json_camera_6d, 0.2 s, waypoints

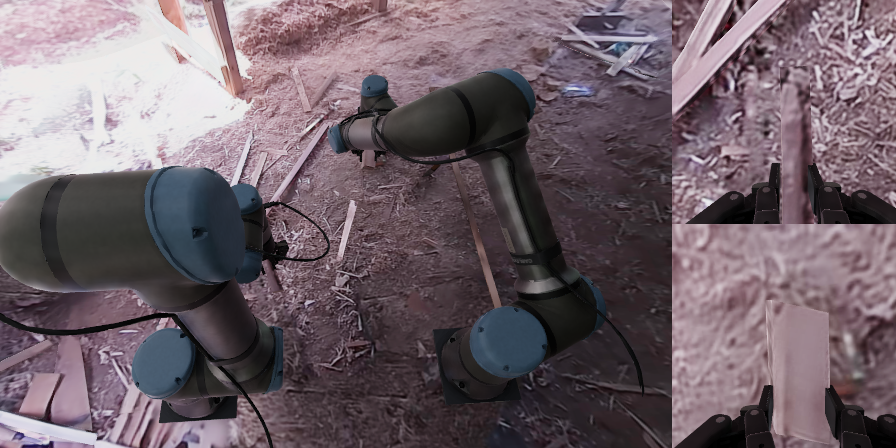R 112 -227 1369, 2 50 86, 100 5 -6, 45. L -182 117 1061, 3 53 85, 92 -34 17, 26. Camera 1114, -2 -50 -87
{"right": {"position": [0.112, -0.227, 1.369], "rotation": [0.070, -0.863, 0.500, 0.997, 0.049, -0.056], "gripper": 0.045}, "left": {"position": [-0.182, 0.117, 1.061], "rotation": [-0.382, -0.778, 0.498, 0.924, -0.341, 0.175], "gripper": 0.026}}

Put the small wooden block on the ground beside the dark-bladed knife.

{"right": {"position": [0.111, -0.252, 1.326], "rotation": [0.071, -0.865, 0.498, 0.997, 0.050, -0.055], "gripper": 0.005}, "left": {"position": [-0.182, 0.117, 1.061], "rotation": [-0.382, -0.779, 0.498, 0.924, -0.342, 0.174], "gripper": 0.000}}
